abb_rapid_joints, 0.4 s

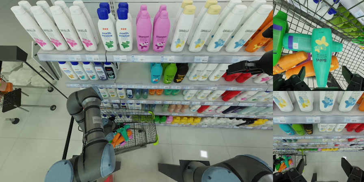R joints -73 -53 -113 -78 81 15, 371 -373 411, 47 -2 -88, 0 -100 2, 88. L joints -67 -193 -107 21 71 -5, 350 217 -533, 1 -35 -94, 48 -82 31, 88. Camera 68 2 755, 52 4 -85, 4 -100 -2
T_ROB_R: MoveAbsJ [-72.7,-53.3,-112.7,-77.6,80.9,14.8], vmax, fine, tool0;
T_ROB_R: g_MoveTo 87.6;
T_ROB_L: MoveAbsJ [-66.6,-192.6,-106.6,21.3,71.5,-4.7], vmax, fine, tool0;
T_ROB_L: g_MoveTo 87.6;

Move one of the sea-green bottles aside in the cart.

T_ROB_L: MoveAbsJ [-70.3,-199.8,-95.9,19.1,70.9,-8.5], vmax, fine, tool0;
